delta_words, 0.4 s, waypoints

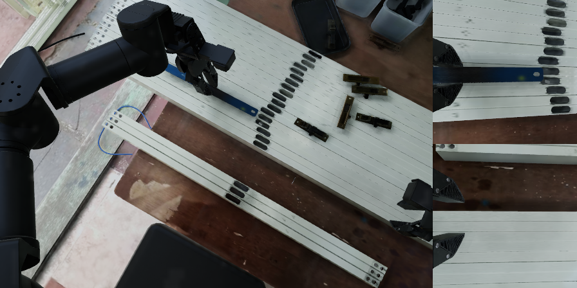R 456 836 34, -15 98 9, 50 0 86, 45. L -18 859 380, 29 94 -17, -49 0 -87, 24. Camera 934, 0 97 24, 100 0 0

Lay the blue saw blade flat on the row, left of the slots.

R right 0 tipaway 0 close 1 L left 4 down 11 away 9 tipaway 0 close 24
